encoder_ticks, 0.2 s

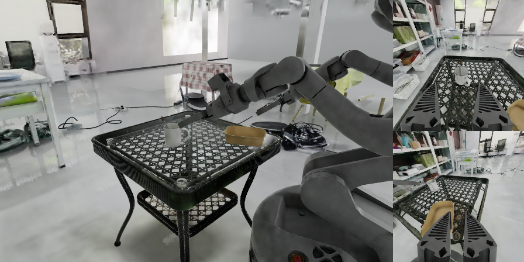R joints -98 -2 -4 -160 5 -59 2, 388 -152 113, 79 18 -59, 13 -98 -13, 41. L joints 60 9 3 -138 -5 69 -8, 572 159 140, 82 -21 -54, -25 -97 0, 119. Camera 185 951 441, 40 -84 -36, -91 -42 0
936,2026,2007,231,2102,1382,2073,41,2733,2154,2083,477,1989,2834,1961,119

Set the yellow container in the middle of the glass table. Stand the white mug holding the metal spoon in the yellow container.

973,2028,1997,252,2107,1352,2075,42,2677,2161,2095,537,1984,2835,1948,119
